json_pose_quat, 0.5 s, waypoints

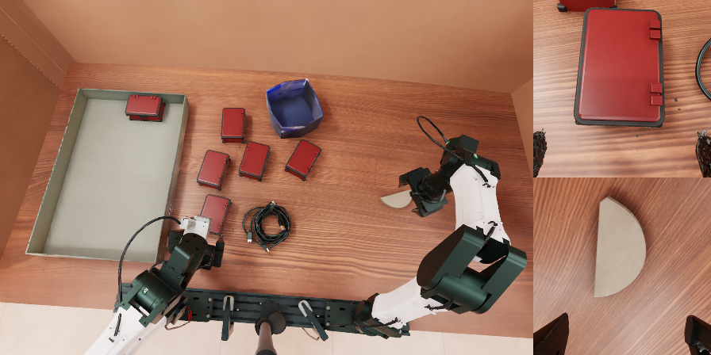R 324 -370 88, 2 8 -100, -89 -45 -5, 72. L 178 186 80, 62 -11 -78, -16 -99 1, 91. Camera 74 20 893, 33 1 -94, 7 -100 1
{"right": {"position": [0.324, -0.370, 0.088], "rotation": [0.039, -0.851, 0.524, 0.015], "gripper": 0.072}, "left": {"position": [0.178, 0.186, 0.080], "rotation": [0.032, 0.940, -0.074, 0.332], "gripper": 0.091}}

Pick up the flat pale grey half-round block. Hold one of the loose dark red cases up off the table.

{"right": {"position": [0.345, -0.386, 0.063], "rotation": [0.051, -0.811, 0.576, 0.083], "gripper": 0.071}, "left": {"position": [0.178, 0.185, 0.080], "rotation": [0.033, 0.939, -0.074, 0.333]}}
